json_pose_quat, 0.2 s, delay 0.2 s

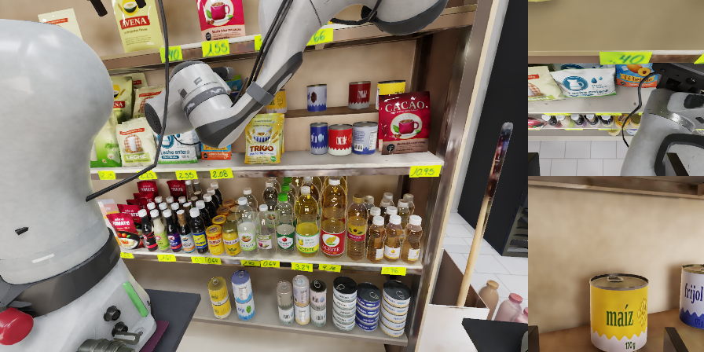R 587 181 178, 91 -41 0, -41 -91 0, 88. L 325 361 388, 46 -1 -89, 0 -100 1, 88. Camera -195 -13 242, 90 21 -38, 18 -98 -10
{"right": {"position": [0.587, 0.181, 0.178], "rotation": [0.147, 0.691, -0.148, 0.692], "gripper": 0.088}, "left": {"position": [0.325, 0.361, 0.388], "rotation": [0.005, 0.972, 0.000, 0.236], "gripper": 0.088}}

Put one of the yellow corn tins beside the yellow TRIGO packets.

{"right": {"position": [0.626, 0.157, 0.179], "rotation": [0.176, 0.694, -0.179, 0.675]}, "left": {"position": [0.324, 0.361, 0.388], "rotation": [0.005, 0.972, 0.000, 0.237]}}
